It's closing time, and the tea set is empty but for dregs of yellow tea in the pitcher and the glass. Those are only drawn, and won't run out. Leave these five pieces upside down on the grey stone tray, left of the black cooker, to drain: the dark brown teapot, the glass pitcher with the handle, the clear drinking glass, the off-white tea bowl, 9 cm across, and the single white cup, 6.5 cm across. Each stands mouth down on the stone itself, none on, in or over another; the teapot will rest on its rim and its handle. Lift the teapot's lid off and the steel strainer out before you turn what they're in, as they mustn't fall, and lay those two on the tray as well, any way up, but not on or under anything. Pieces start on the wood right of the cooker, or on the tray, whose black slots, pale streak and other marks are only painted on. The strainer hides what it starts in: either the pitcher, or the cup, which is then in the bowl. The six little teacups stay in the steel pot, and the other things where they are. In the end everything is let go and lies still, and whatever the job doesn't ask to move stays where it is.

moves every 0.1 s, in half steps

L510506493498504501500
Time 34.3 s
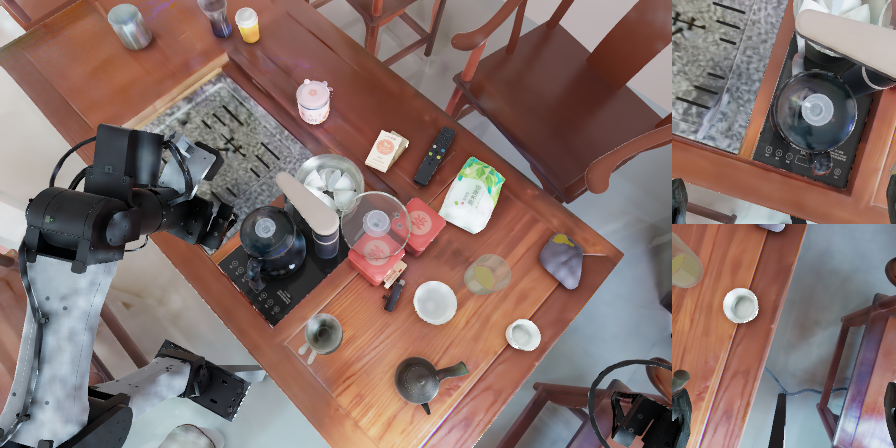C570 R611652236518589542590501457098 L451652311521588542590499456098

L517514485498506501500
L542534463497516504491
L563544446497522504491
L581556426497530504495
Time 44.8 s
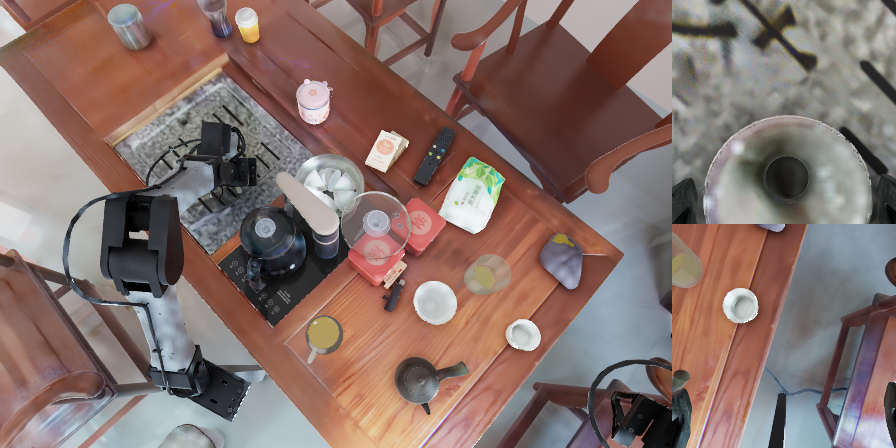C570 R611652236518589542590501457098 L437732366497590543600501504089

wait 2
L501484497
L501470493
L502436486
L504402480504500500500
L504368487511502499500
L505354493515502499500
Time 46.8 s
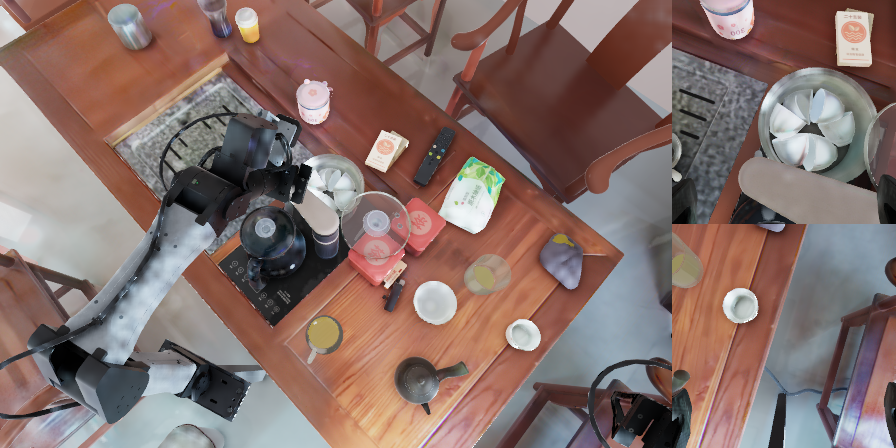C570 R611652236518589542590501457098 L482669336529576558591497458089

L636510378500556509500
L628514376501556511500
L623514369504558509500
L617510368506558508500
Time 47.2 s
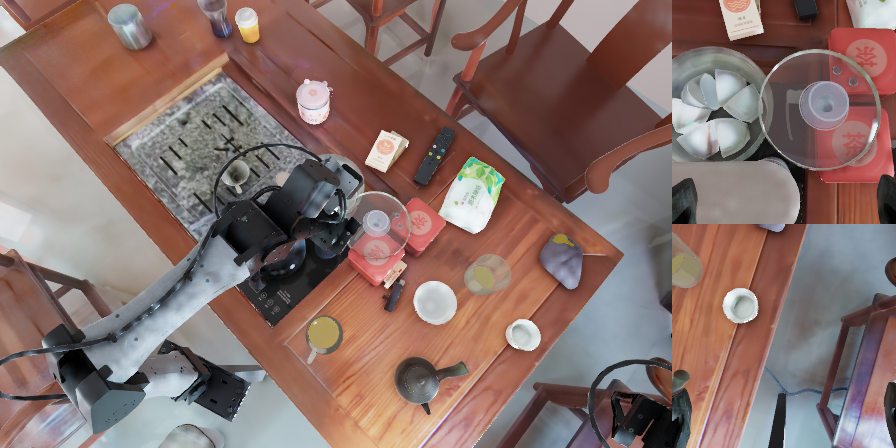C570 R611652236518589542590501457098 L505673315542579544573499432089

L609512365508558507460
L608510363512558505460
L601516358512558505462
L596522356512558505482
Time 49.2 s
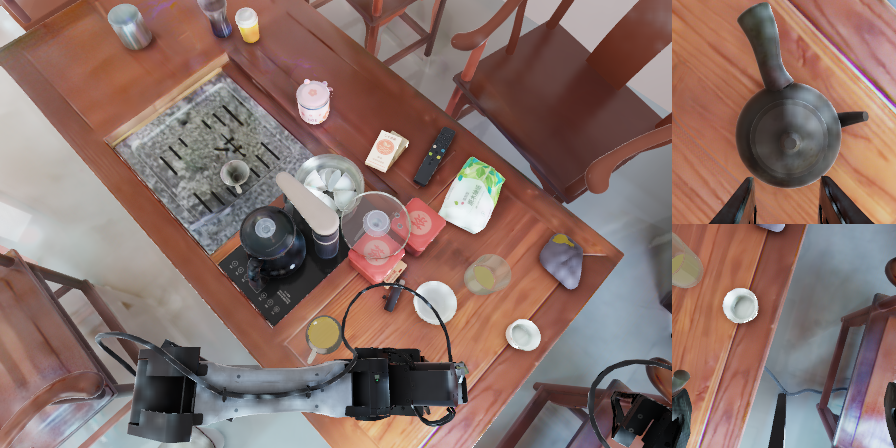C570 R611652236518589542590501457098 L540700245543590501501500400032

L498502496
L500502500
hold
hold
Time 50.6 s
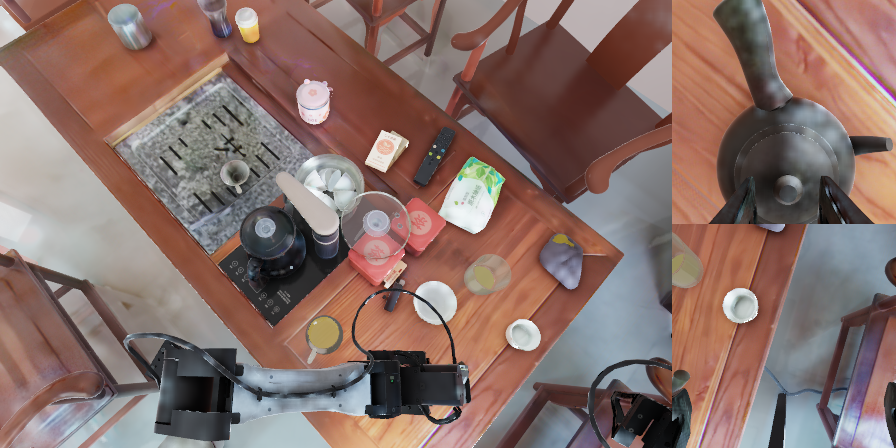C570 R611652236518589542590501457098 L544710244541591500501500400032

L503510501
L498512501
L496514500
L496514500
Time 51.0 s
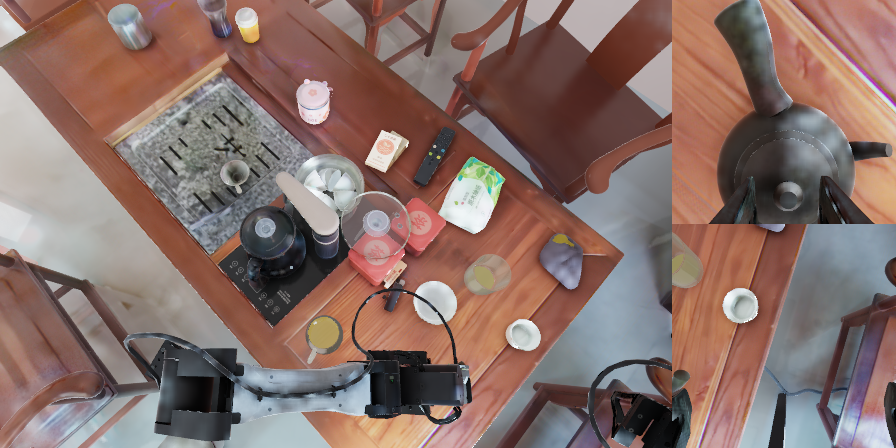C570 R611652236518589542590501457098 L545710244542591500501500400032

L496512500
L498506501500502500468
L500502500502502499468
L500502500500502500487
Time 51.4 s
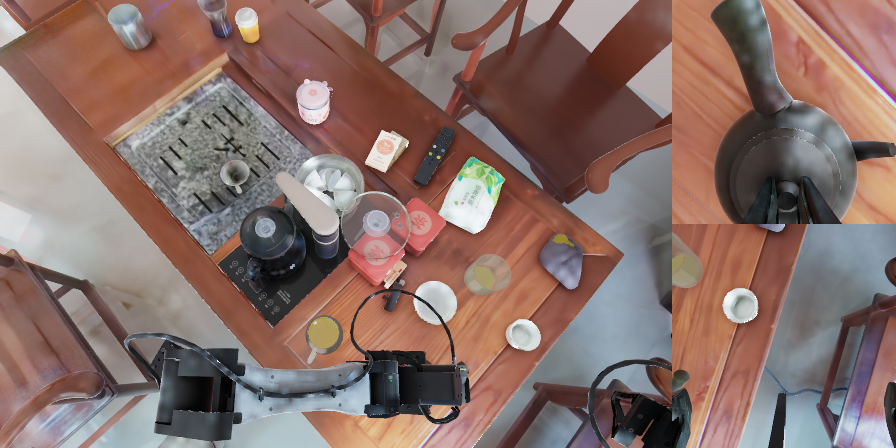C570 R611652236518589542590501457098 L545711244542591500501500400013

L498502501500502500488
L498502501500500500488
L496488502
L496472502
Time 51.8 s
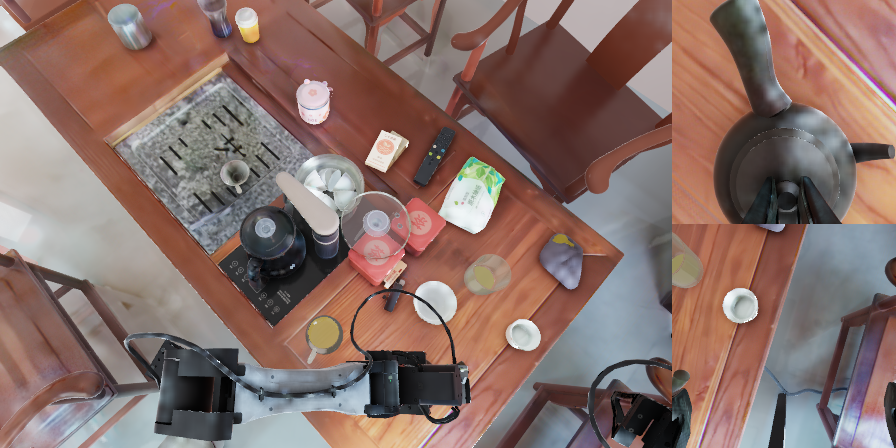C570 R611652236518589542590501457098 L545711244543590500501500400013

L496458502
L496444502
L501444502
L503450501
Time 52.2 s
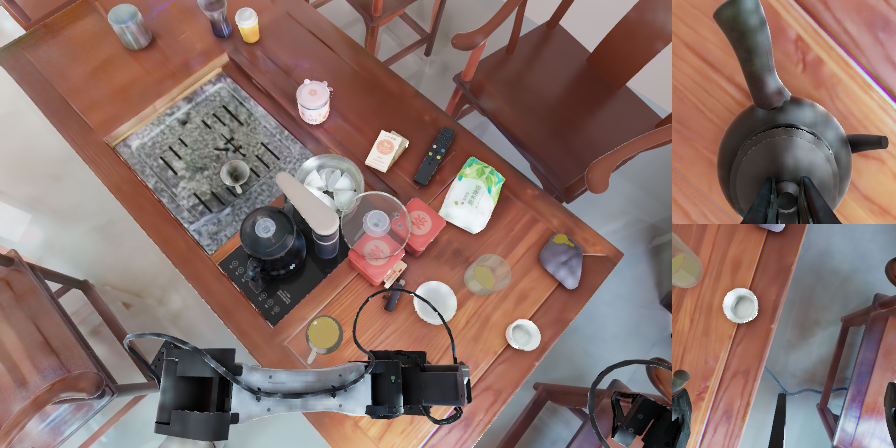C570 R611652236518589542590501457098 L544709244540592500501500400013

L501458502
L503460501
L507458501501500493490
L508458503501500493490
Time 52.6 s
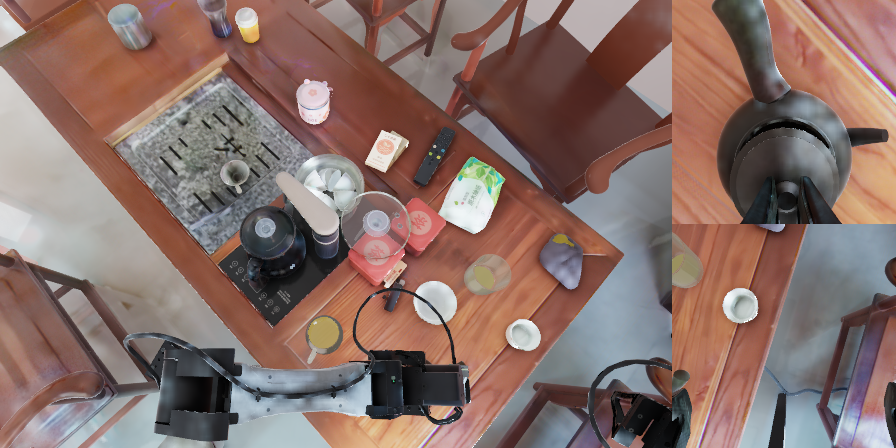C570 R611652236518589542590501457098 L543708244539592500501500400013

L510460502500500491490
L507468501501500493490
L503484501
hold
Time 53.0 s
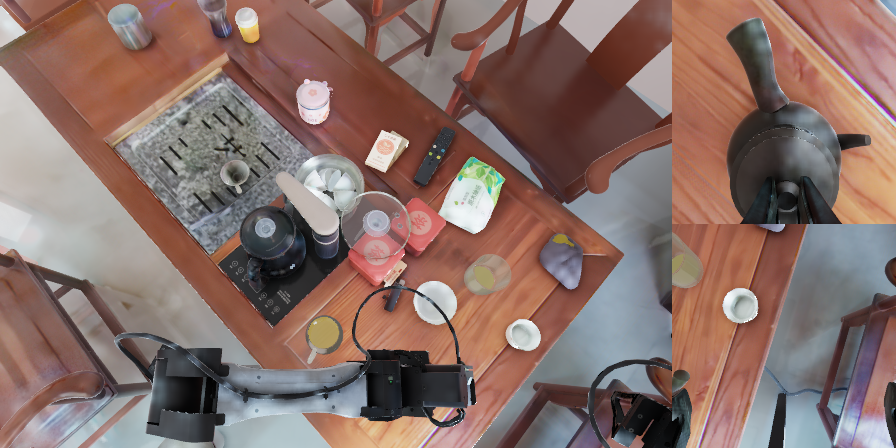C570 R611652236518589542590501457098 L544703244542591500501500400013

L498504501
L499506503
L501504502
L501504502
L501504502
L500504500
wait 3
L498498514500496500490
L496492529502492499490
L489474568501482497490
L482456603503470496490
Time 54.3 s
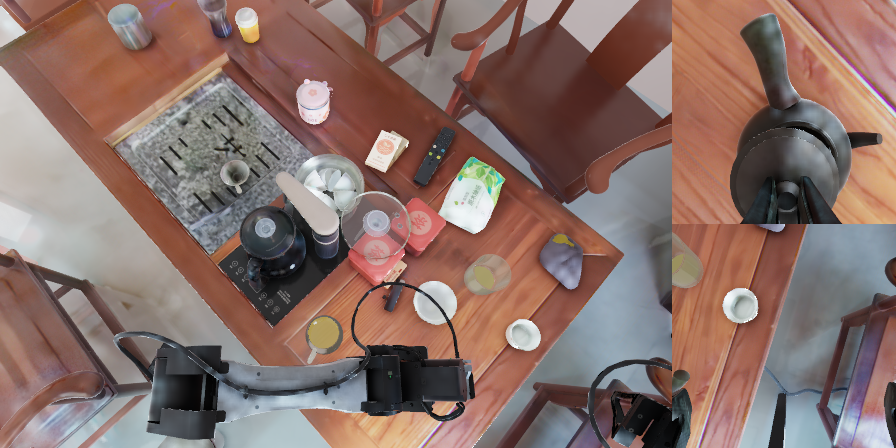C570 R611652236518589542590501457098 L544703248542591502504500400013

L471434644503458492490
L464418661505452488490
L457414669507448487490
L453418669505446488490
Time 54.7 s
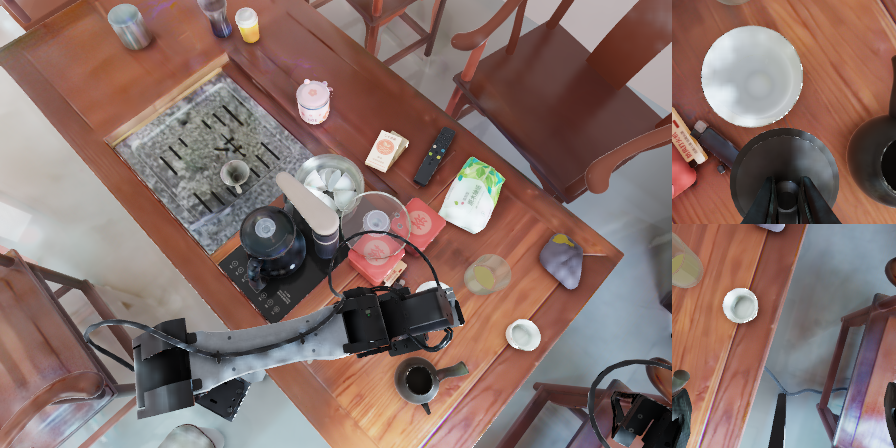C570 R611652236518589542590501457098 L539692275545588515529501404013

L446428665505446488490
L442436665504446489490
L435440665505446488490
L433442665505446488490
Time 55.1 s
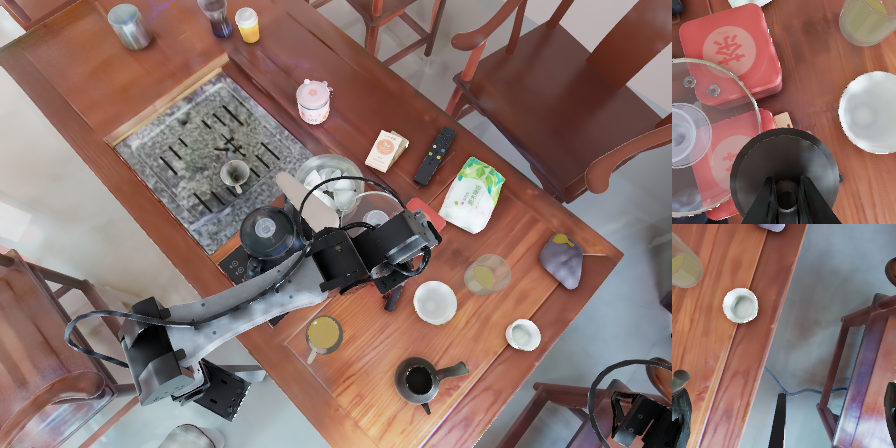C570 R611652236518589542590501457098 L530682303544585530555501416013

L428454664506446490490
L425468663504446491490
L420492661502448495490
L413510662498448496490
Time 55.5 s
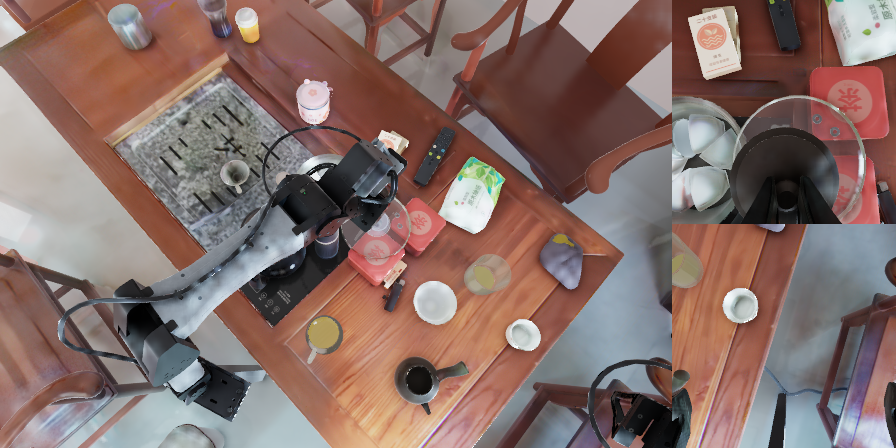C570 R611652236518589542590501457098 L518674330539580546576500435013

L404522657497450499490
L397524652497452499490
L387532641497454499490
L380540636497456499490
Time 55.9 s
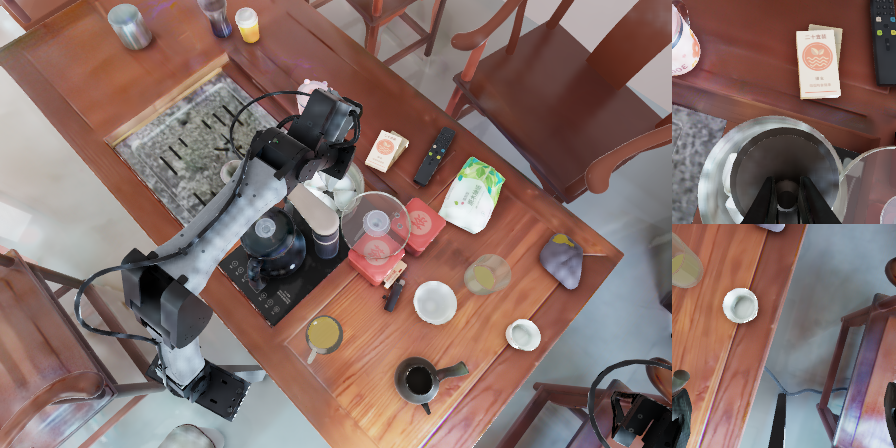C570 R611652236518589542590501457098 L500676354527580553590499456013

R495502503 L372550624496458500490
R489504505500498500500 L369554622496458500490
R463516516497492504500 L362558609494460501490
R438524529497486504500 L357562603494462501490
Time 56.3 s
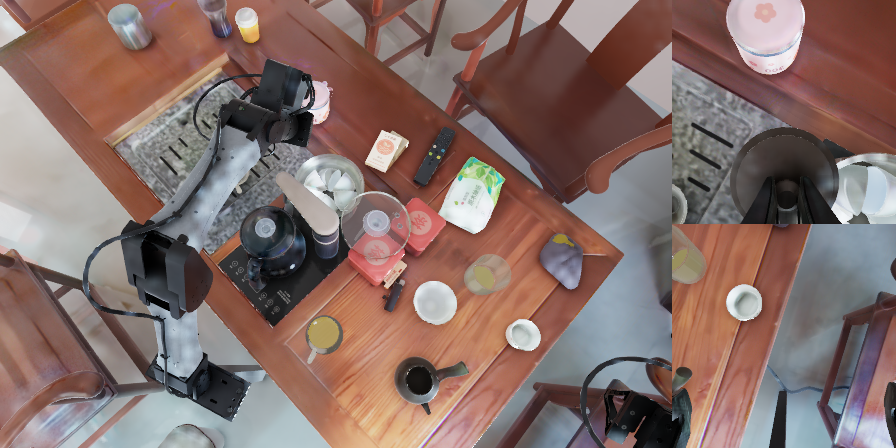C570 R608654238516590541592502460098 L478684373514582555597499477013

R404536541496480506500 L351568586494464501490
R385544551496480506500 L345574575492464502490
R371550555498480505500 L343578561491468500490
R369552559497484504500 L343578556491468500490
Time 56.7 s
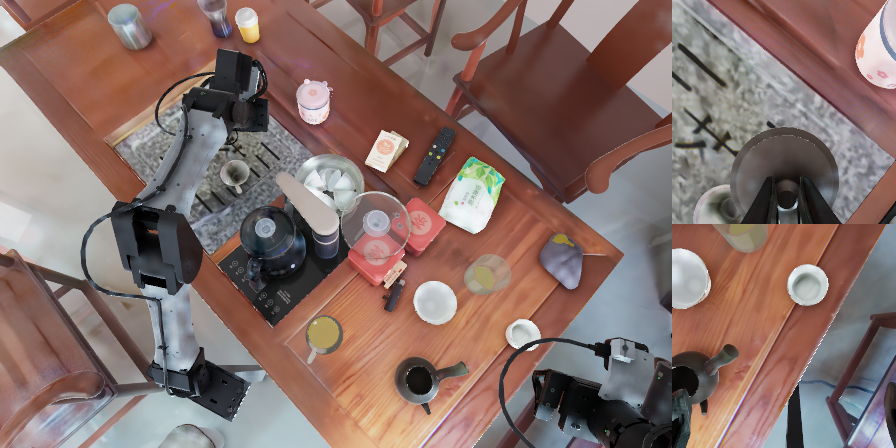C570 R586663246505592538597504478098 L451695383501585552600500497013

R369552556501490502500 L340580542491470500490
R369552559503494501500 L339580536493472499490
R367560555503498501490 L338580521493476499490
R364562555504498500490 L337580514493478499490
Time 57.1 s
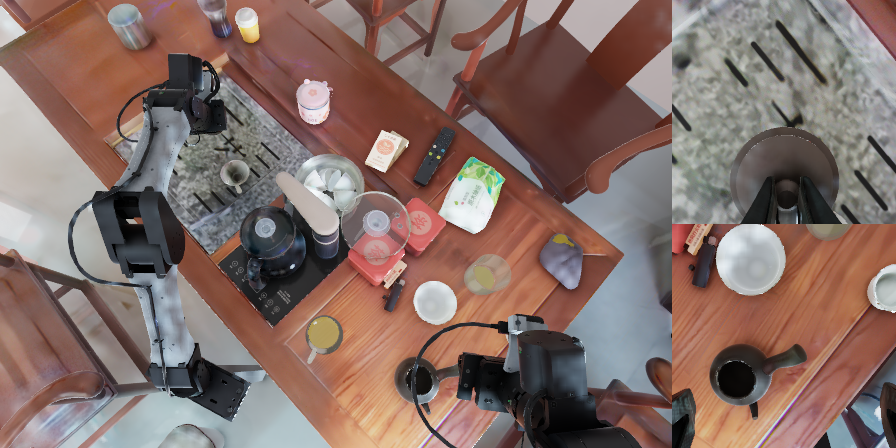C570 R561673253499593536599505491091 L424706387492588547599501515013

R360560547509500500494 L335580505494478496490
R359558544513502498500 L335582497494480496490
R357558536517502498500 L345578490496482496490
R355558532519504497500 L355572488498484496490
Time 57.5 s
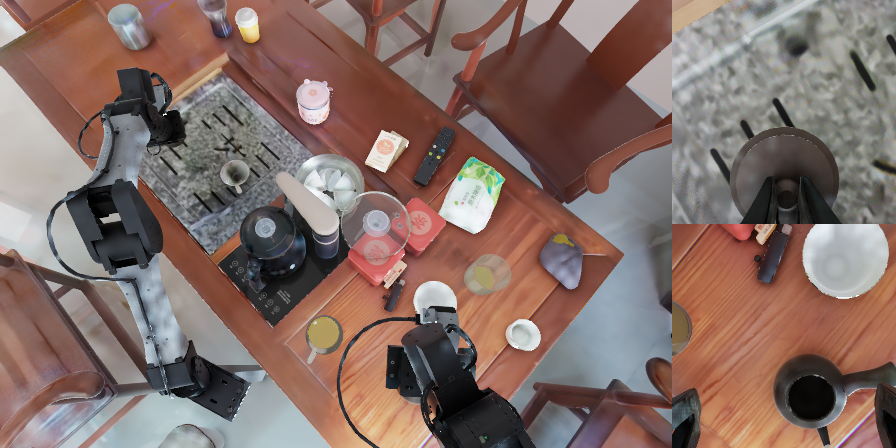C570 R539682256497593537600504498089 L399716385487590541596501527013

R356558525523502497500 L392566489501490497490
R353558524526502498500 L421560495501494497490
R361554518528502497500 L461562502
R369548514530502498500 L488570504
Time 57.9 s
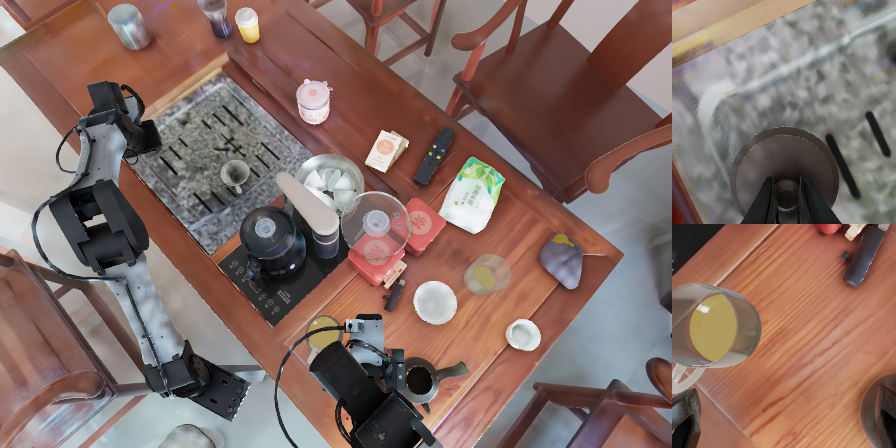C570 R511695256497590545600500506089 L382724382485590540594500535013

R395532514529504499500 L503568505
R414516516528504502500 L504568500
R448498521524506504500 L504558498
R467488523520508504500 L505548497
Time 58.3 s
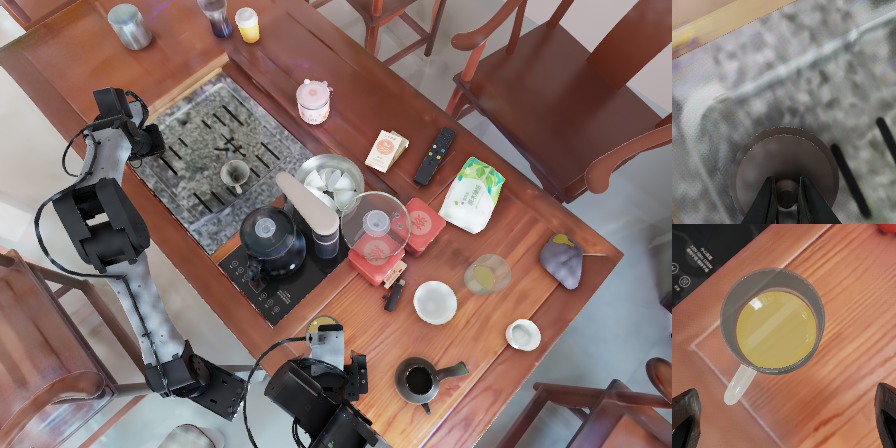C570 R499701255497585552600499508089 L382728383485590541594500534013

R484482521515508504500 L504538496
R489486519512506501500 L504536496
R493488513509504500500 L505536493
R492490511506502499500 L505536493
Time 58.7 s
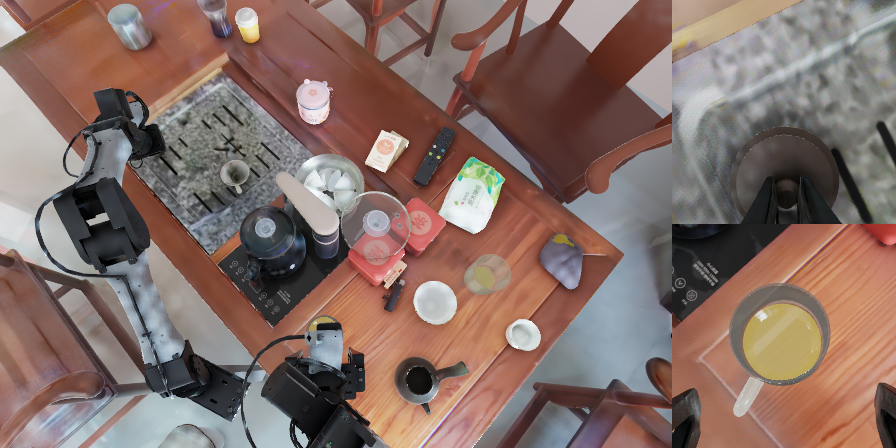C570 R498701257497584554600500506089 L382729384485589542594500534013

R494490510506502499500 L505534493
R494492510506502499500 L504524494
R495494507 L501510497
R497496504
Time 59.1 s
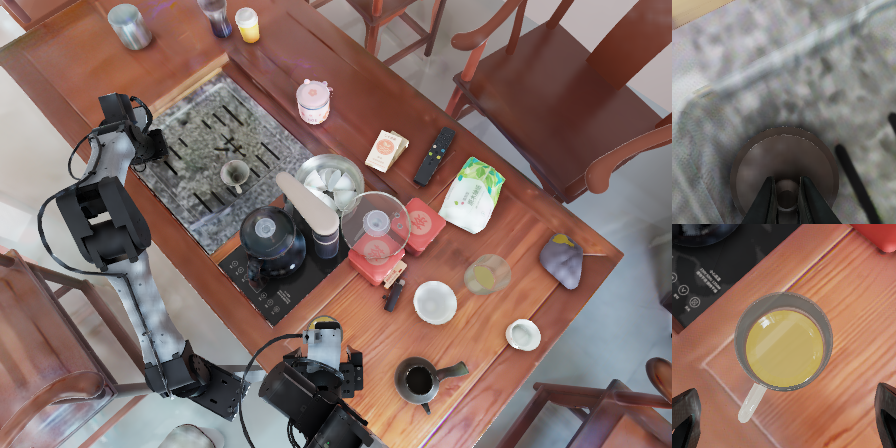C570 R497700258497583556600500505089 L382733383486590540594499533013

hold
hold
hold
hold
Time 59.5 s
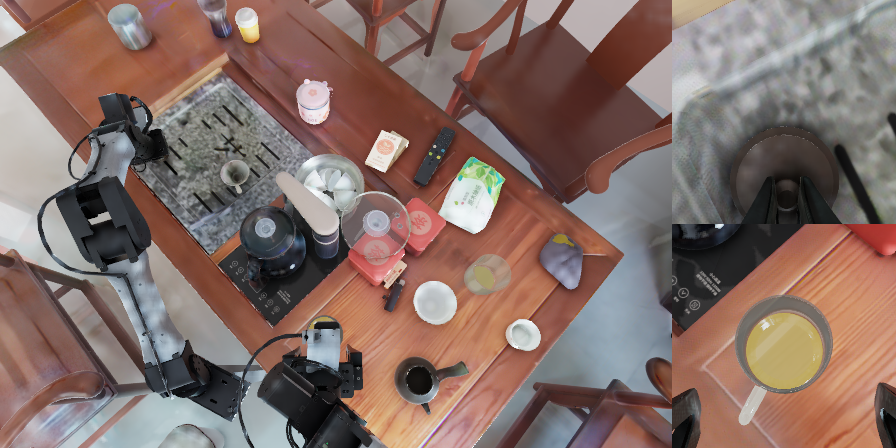C570 R497699258498582557600499505089 L382733383487590540594499533013

hold
R498508505 L500498500500500500519
R498516510 L500498500500500500519
R497540526 L500498500500500500516
R499558538
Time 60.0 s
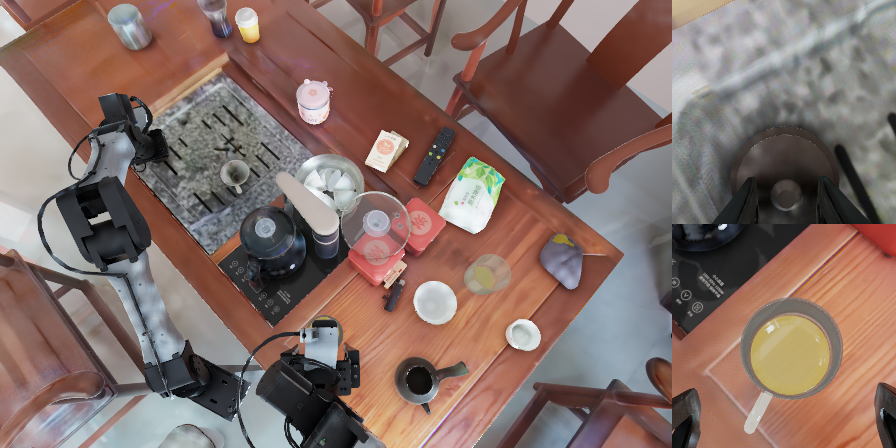C570 R496702260497582557600500505088 L382733383487590540594499533031

R500568545 L502486495
R504572545 L503470492
R504556531 L505446484
R504542516 L506416481
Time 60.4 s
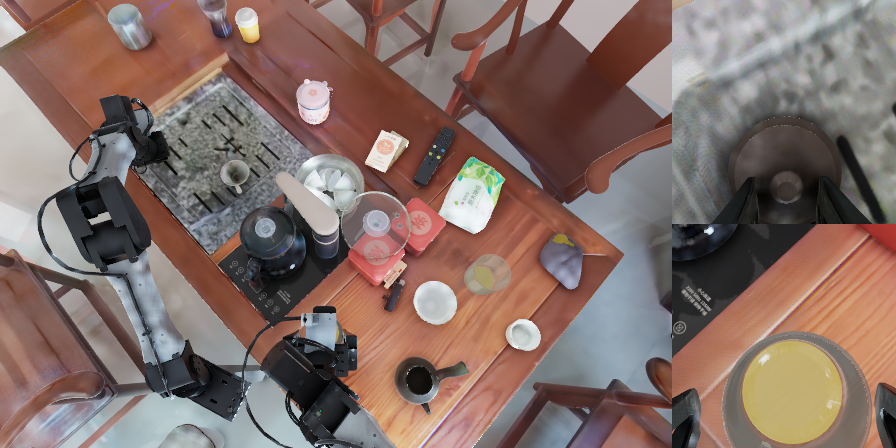C570 R495710267499581558600499503088 L383734381487591538594499533031

R504526504496494502500 L504410485
R505520497496496500500 L502416495507500501500
R509520496493496499500 L501440497
R511518495493496499500 L502464495
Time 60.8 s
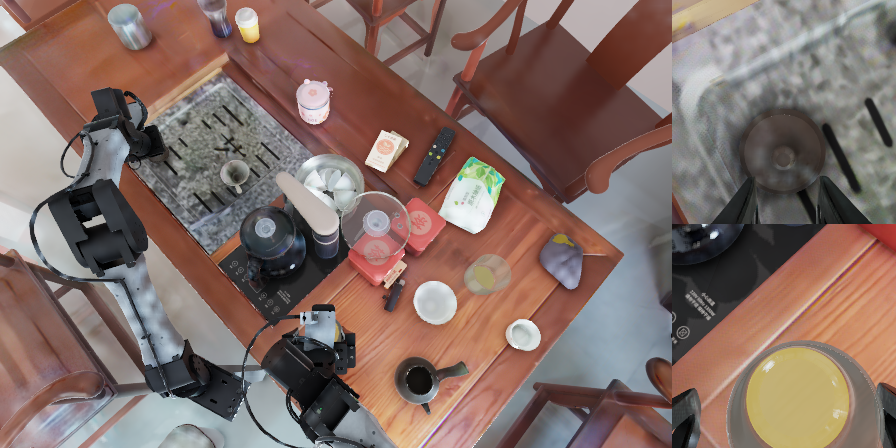C570 R495711267497580559600500504088 L383726380487591540594499533031

R510520493493496499500 L504470494
R511520495493496499500 L503470496
R508516494495498498466 L517462494501500497500
R504508496497498499466 L527454491502500495500
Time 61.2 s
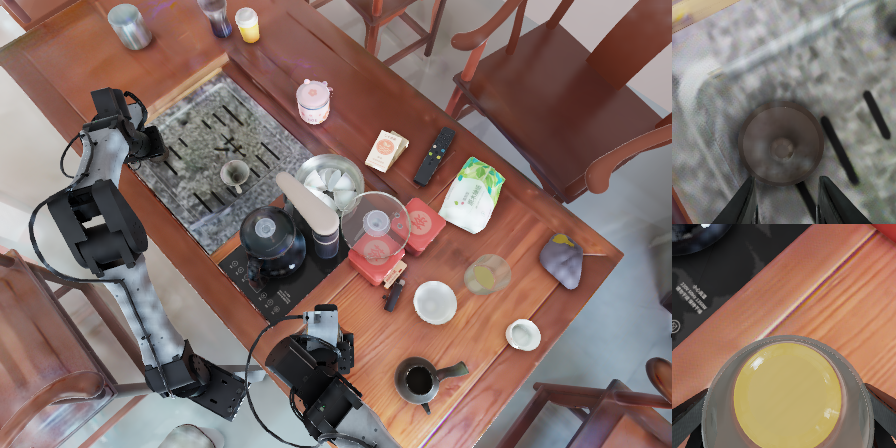C570 R496712267497582558600500505071 L384725379488591539594498533031

R500504496497498499482 L562438480499498485500
R500504496497498499485 L594430473497496477500
R500490496497500499485 L633418462496494466500
R500474496498500501485 L654410454495492458500
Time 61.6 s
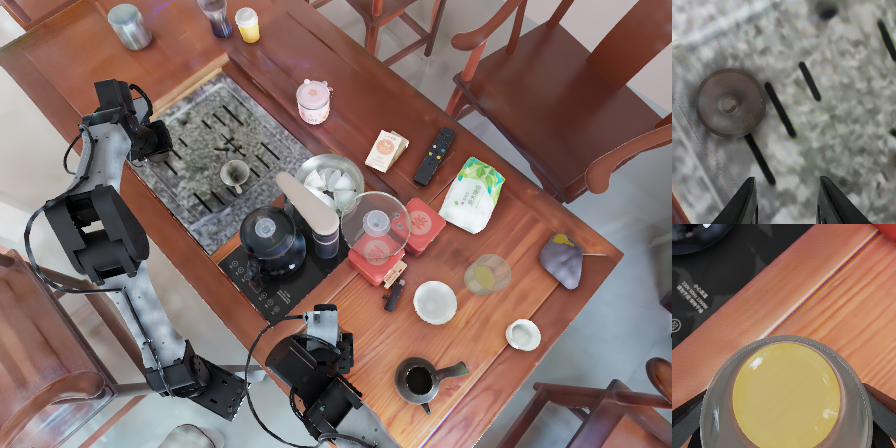C570 R496713267497582557600500505071 L397715375497592539594489532031

R504450498499504507490 L660406445493490454500
R505428502500506513490 L657406442490486453500
R513404518504516531490 L656410436487486453500
R518382536512526550490 L656414431487486451500
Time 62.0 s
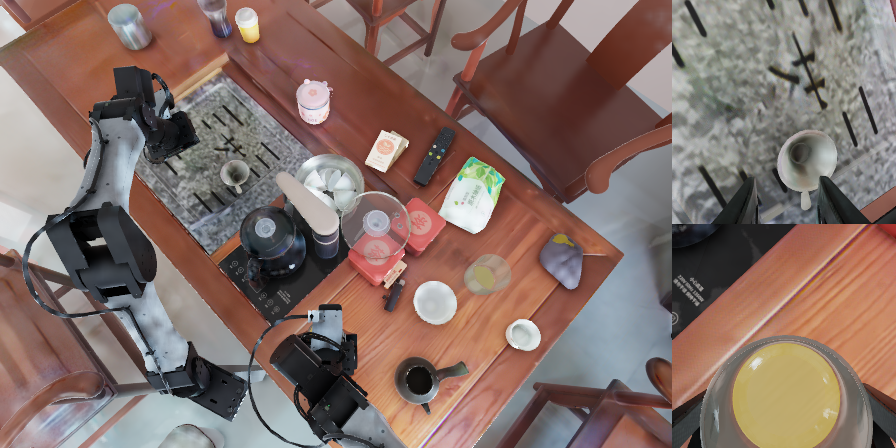C570 R498709267495584554600504503071 L422699368515591538589471535031

R526362561519538573490 L656416427484488450500
R533358575522544585490 L655414425484488450500
R538362584524546593490 L654414423483490453500
R537362591529544597490 L652414419480490452500
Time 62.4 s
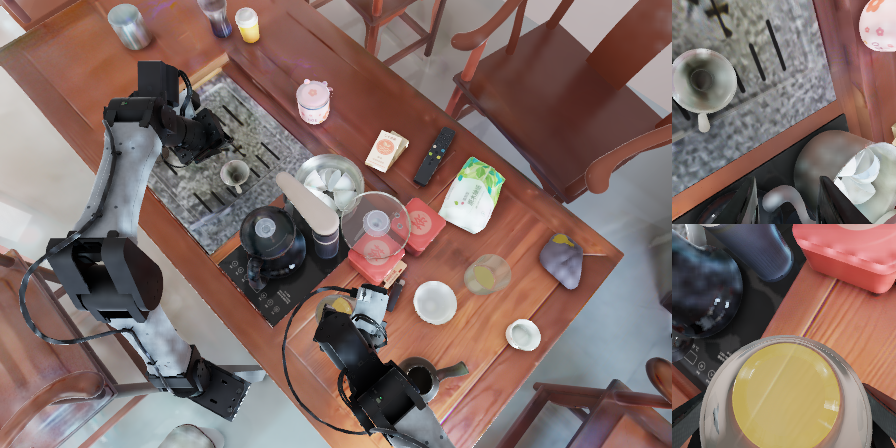C570 R508696277481576562591538481071 L446684358534587534580454537031

R538354593532542600490 L651414418480492452540
R538342595536540603490 L648416415479494453540
R542328597539536606490 L646416411476496452540
R547316595543534608490 L646416411474498453526
